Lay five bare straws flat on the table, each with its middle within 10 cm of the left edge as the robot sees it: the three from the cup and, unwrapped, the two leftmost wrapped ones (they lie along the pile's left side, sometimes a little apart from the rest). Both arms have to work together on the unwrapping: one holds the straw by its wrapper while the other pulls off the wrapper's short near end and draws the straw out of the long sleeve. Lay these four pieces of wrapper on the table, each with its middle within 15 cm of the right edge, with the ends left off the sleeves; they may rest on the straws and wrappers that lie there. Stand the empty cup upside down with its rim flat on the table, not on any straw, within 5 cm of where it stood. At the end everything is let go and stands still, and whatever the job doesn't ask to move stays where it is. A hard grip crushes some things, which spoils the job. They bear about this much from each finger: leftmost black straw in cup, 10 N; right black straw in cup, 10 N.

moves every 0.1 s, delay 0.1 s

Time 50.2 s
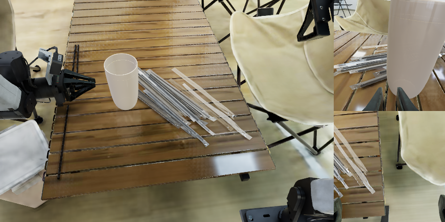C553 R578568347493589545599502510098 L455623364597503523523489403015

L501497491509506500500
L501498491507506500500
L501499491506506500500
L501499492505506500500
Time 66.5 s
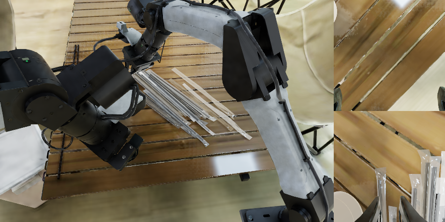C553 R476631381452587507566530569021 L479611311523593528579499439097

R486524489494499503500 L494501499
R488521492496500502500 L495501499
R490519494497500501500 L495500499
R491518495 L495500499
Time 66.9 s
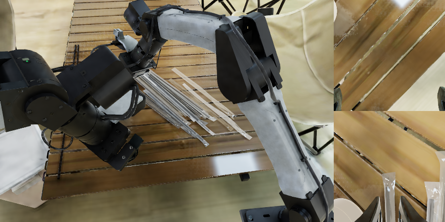C553 R472635379450586504565534568021 L479612311523593528579499439097

R492517495 L495500499
R494515495 L495500499
R495511496 L495500499
R495507496 L495500499
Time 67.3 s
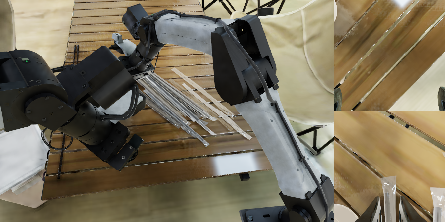C553 R471638379450586504565535567021 L479612311522593528579499439097

R496507496 L497500499
R496507496 L498501500
R496507496
R496507496
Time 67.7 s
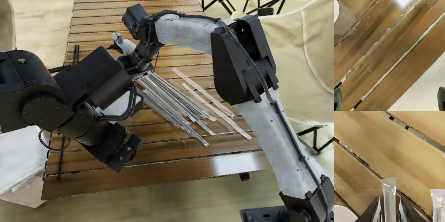C553 R471638379450586504565535567021 L478612310522593529579500439097

R496507495
R496507495
R496507495
R496507495
R496507495
R497507496
R498506497
R500504498
R501504499
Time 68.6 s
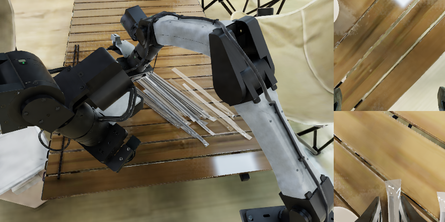C553 R470639378449586503565536567021 L478612310522593529579500439097

R501505498
R501505498
R501505499
R501505498
R501505498
R501504498
R501504498
R501505498
R501505498498500499479
R501505499498500499479
R502505499499500499493
R503506500499500499495
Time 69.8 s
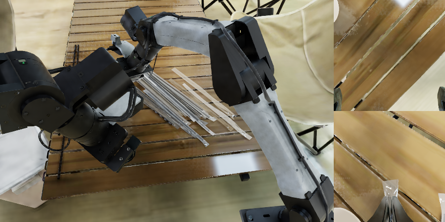C553 R470639378449586503564536567005 L478612310522593529579500439097

R503506500499500499495
R504507500499500499495
R504507500
R504506500
R503506500
R503507500
R504507500
R504507500
R504506500
R504507500
R504506500
R504507500
R504506500
R504506500
R504507500
R505501500498501498495 L500499500500500500460
R506497499498501497495 L500499500500500500460
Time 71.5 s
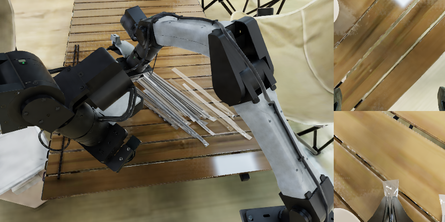C553 R469639378448586503564537567005 L478612310522593529579500439088

R511484499497503496495 L500499500500500499460
R515472500496505495495 L500500500500500500467
R525458503496506495495 L500500500500501500476
R535448506496508495495 L501499500500501500492
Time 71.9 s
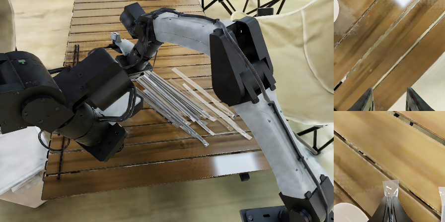C553 R470636378450587501566537566005 L478612310522593529579500439030

R552450507495515491495
R566448509494522489495
R576453509495534484495
R580461506496543481495
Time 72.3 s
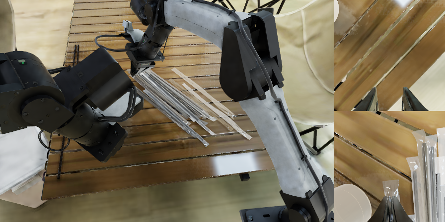C553 R482627380457590501577536553005 L478612310522593529579501438027

R585475502497551478495
R587484502498556476495
R589486505502559477495
R591484507506560477495
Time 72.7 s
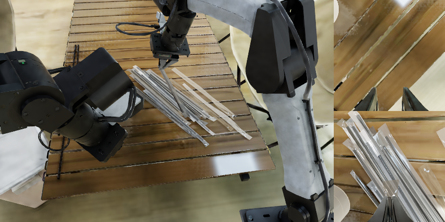C553 R503623381478597511597521511005 L478612310522593529579501438027

R594481507511561479495 L502500502
R593478507516561479495 L504500504
R581477506518553482495 L511502515499502499500
R569477507519545484495 L519504526499503499500
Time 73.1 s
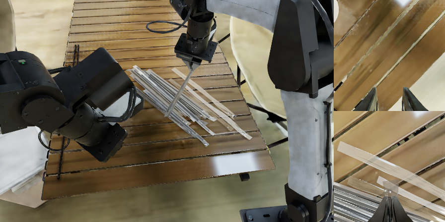C553 R527623382507598519591501458005 L478612310521593528578501438027

R548478507515530489495 L529505539500504499500
R533480505512519492495 L535506546500506498500
R521484504509511494495 L537506548500507497500
R514488501507507495495 L536506548501508497500
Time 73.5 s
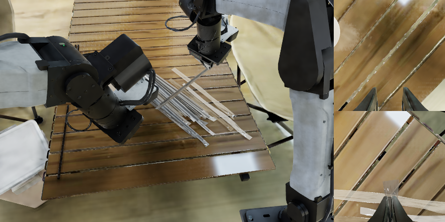C553 R537623384522594525575500434005 L485614322520594527577502436027

R510490501506505496495 L529505537500507497500
R509492500505504496495 L523504527500506497500
R509491500504503496495 L514502514500504498500
R510490499504502495495 L508501507499503498500
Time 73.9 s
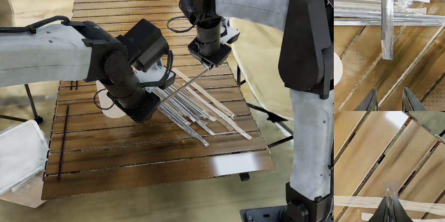C553 R538624385523594526572502431005 L493616334523594527573502432027

R510489499503501495495 L505501503
R510489498503501495495 L505502502
R510488498503501495495 L504502502
R510488498503501495495 L504502502
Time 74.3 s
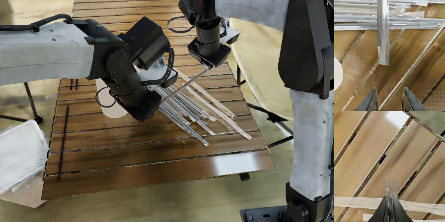C553 R537624385523594527572502431005 L493616334524593526572501430026

R511488498502501495495 L504502503
R511488498502501495495 L504502503
R511488498502501495495 L504502503
R511488498502501495495 L503503502
R511488498502501495495 L503503502
R510489497502501496495 L502503502
R508490497502501497495 L502502502
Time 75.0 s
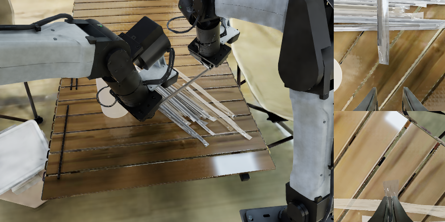C553 R538623385525593527572501430005 L494616334524593526572501430026

R505491497 L502502502
R504494498 L502502502
R503496498 L502501501
R503496497 L502500501
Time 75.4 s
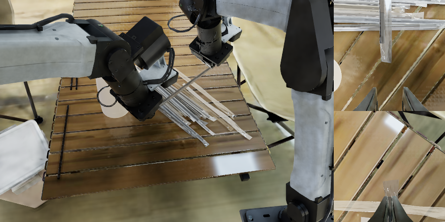C553 R539622385526592529572501430005 L494617335524594525572500430026

R503496497 L502499501
R503496497
R503496497
R503496497
R502496498
R502496499
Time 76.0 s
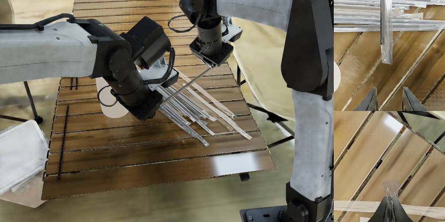C553 R540622385526592528572501430005 L494617335525594525572500430026

R502497498
R502497499
R501497499
R501497499
R501497499
R501497499
R501497499
R501497499
R501497499
R501498499
hold
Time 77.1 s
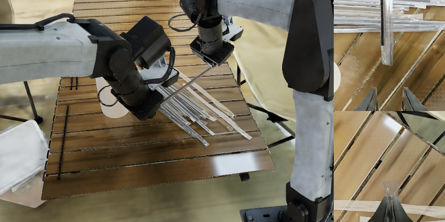C553 R540621385527592529571501430005 L494617335525594525572500430026

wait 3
L501503502
L503505505
L507510511501500500500
L510514516
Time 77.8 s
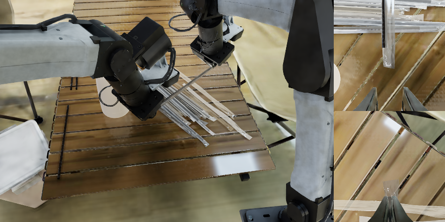C553 R540621384527592529571501430005 L495618336525594525572500430026

L512514517502500499500
L511513515
L509507511
L507503508
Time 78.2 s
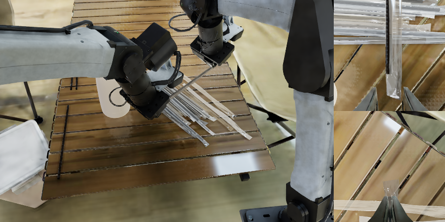C553 R540621384527592529571501430005 L498623340525594525572500431026

L504500506
L502500503
hold
hold
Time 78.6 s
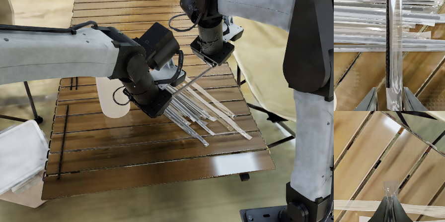C553 R540621384527592529571501430005 L500623342526593526572500431026

hold
L499501500500500500481
L499501500500500500481
L499501500500500500491
hold
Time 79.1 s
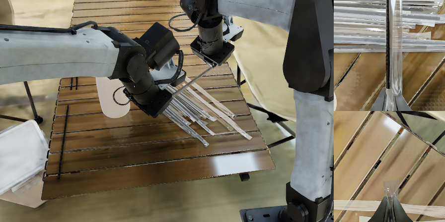C553 R540621384527592529571501430005 L500623342526593526572500431007

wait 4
L498501498
L496501497
L490500491
L483499484
L474496475
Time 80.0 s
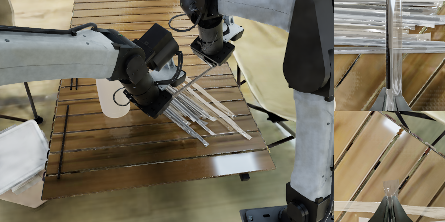C553 R540621384527592529571501430005 L500624342527592527572499430007

L466495468498500503500
R501499502 L466495469497500504500
R501499502 L474495476498500503500
R502499502 L484496485
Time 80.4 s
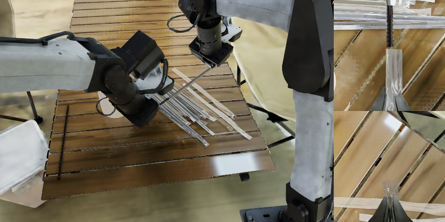C553 R539621384526592528572501430005 L492623335527592527572499430007

R501499502 L489497490
R502499502 L493497492
R501499502 L493497493
R501499502 L493497493
R501499502 L493497493
R501499502 L493497493
R501499502 L493497493
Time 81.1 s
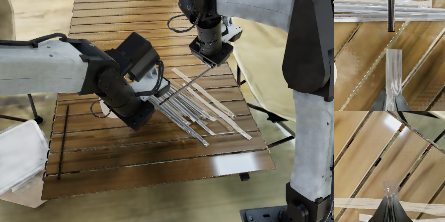C553 R539621384526592528572501430005 L491623333527593527572499430007

R501499502 L494497494
L496497496
L498499498
hold
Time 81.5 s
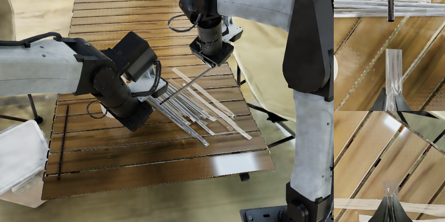C553 R540621384527592528571501430005 L489622332526593526572499430007

hold
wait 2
L508503495500503500500
L515506489500506500500
L535510485502511498500
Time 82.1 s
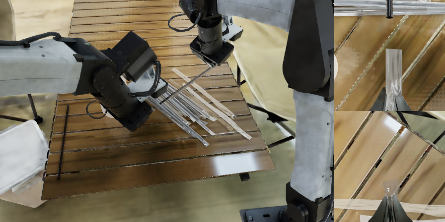C553 R540621384527592529571501430005 L489622331526593526571499430007

L554514482503515496500
L573515489506515491500
L584513497509514488500
L593505505511512482500
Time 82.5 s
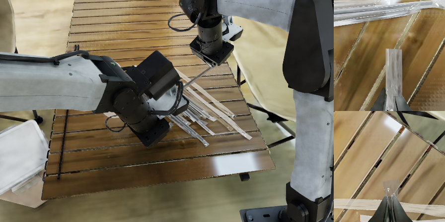C553 R540621384527592529571501430005 L503627324531592523560500420007

L598499507513511479500
L591504506512509479500
L583510503510507481500
L562516504508504485500
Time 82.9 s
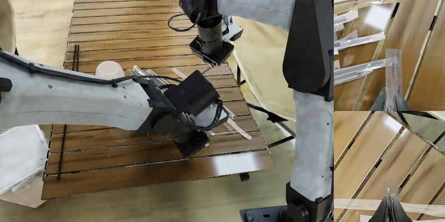C553 R540621384527592529572501430005 L527631323546585526549500413007

L545518506506502488500
L529513507504500491500
L522508507503500492500
L516504506502499494500
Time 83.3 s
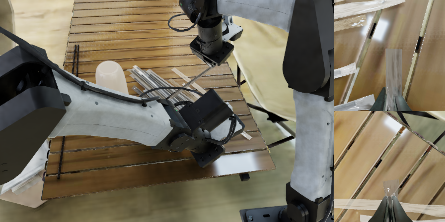C553 R540621384527592529572501430005 L537638323553580527546500411007

L513503505502499495500
L511504503501499496500
L510505503501499497500
L509506503
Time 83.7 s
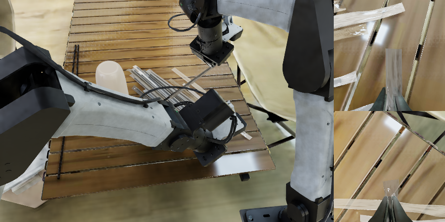C553 R540621384527592529572501430005 L539637323555578528546500411007

L508506502
L508507502
L508507502
L508507502
L508507502
L508507502
L507506502
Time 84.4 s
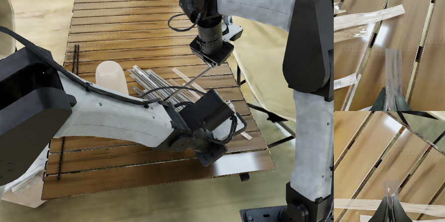C553 R540621384527592529572501430005 L539638324556578529546500411007

L507502502
L507501502
L506501502
L506501502
L506501501
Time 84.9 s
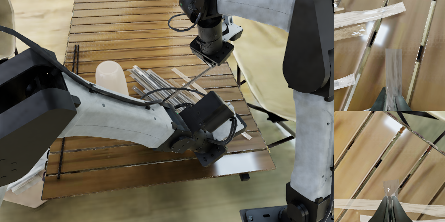C553 R540621384527592529572501430005 L540638324556578529546500411007

L505501501
L505501501
L505501501
L505501501
L505501501
L505501501
L505501501
L504501500
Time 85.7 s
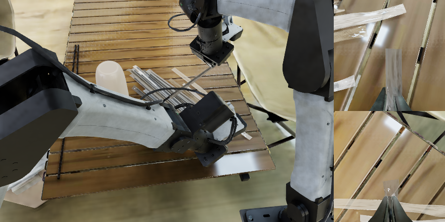C553 R540621384527592529572501430005 L540638324556577529546500411007

L503501500
hold
hold
hold
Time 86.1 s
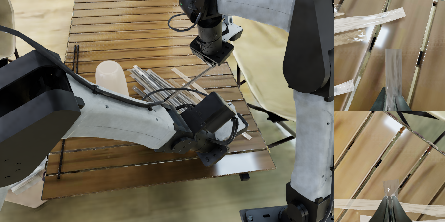C553 R540621384527592529572501430005 L541638324557577530546500411007

hold
L499501499499500500519
L499501499499500500519
L499501499499500501511
hold
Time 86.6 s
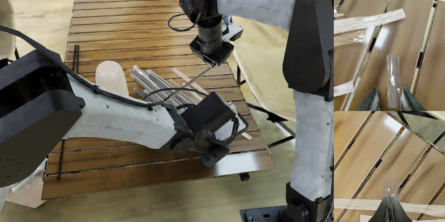C553 R540621384527592529572501430005 L541638324557577530547500411025

hold
L498501499
L494497496
L490492494
L477481494498499503500
L463471493497498504500
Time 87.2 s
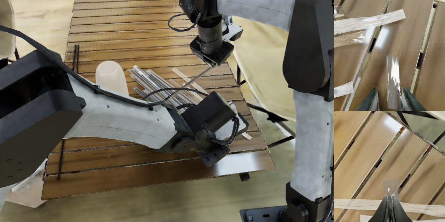C553 R540621384527592529572501430005 L541638324557577529547500411025

L445462500494494508500
L436456508492491511500
L425461517489487515500
L417470516486485518500
